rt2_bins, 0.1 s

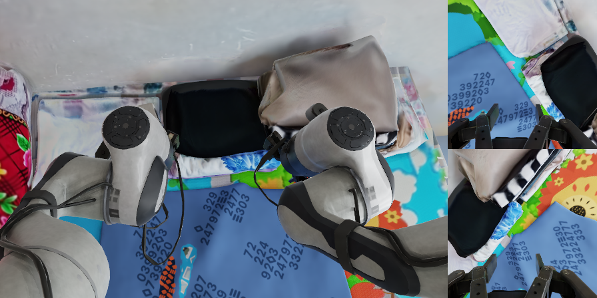R 564 -68 257, 31 12 -94, -69 -66 -31, 63. L 575 197 249, 31 -4 -95, 81 -50 29, 62. Camera 120 83 1106, 51 -2 -86, -5 -100 0

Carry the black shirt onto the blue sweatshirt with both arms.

0 132 133 126 130 129 125 75 132 125 125 126 128 131 76
